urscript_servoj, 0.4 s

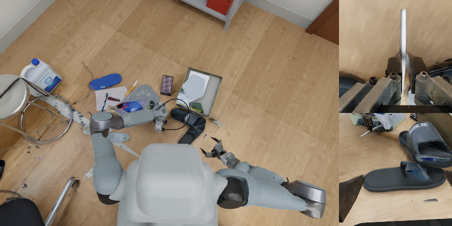R joints -90 15 -15 103 36 28 2, 254 -232 197, 60 59 -53, 70 -71 0, 100. L joints 9 -67 70 -75 48 -27 57, 394 71 69, 0 1 -100, 8 100 1, 8. Camera 33 6 1496, 30 0 -95, 3 -100 1
servoj([-1.5650, 0.2661, -0.2548, 1.7935, 0.6307, 0.4830, 0.0363]) # right
rq_move(3) # right
servoj([0.1584, -1.1627, 1.2164, -1.3134, 0.8389, -0.4628, 0.9970]) # left
rq_move(236) # left

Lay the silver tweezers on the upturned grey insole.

rq_move(0) # right
servoj([0.2461, -0.9109, 1.1048, -1.5624, 0.6923, -0.0824, 1.1053]) # left
rq_move(255) # left
